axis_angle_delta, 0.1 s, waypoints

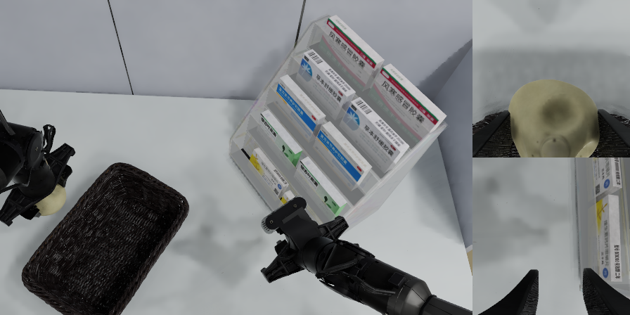R 243 -135 149, 47 18 -86, 55 -82 13, 34. L 317 317 157, 9 14 -99, 87 -50 1, 60. Camera -20 -7 897, 50 -3 -86, 1 -100 4

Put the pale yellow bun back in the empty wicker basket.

right position: 0.0 0.0 0.0; rotation: 0.85 -0.40 0.35 0.7; gripper: 3.5
left position: -1.5 -2.4 -0.3; rotation: 0.92 0.38 0.08 0.7; gripper: 5.7
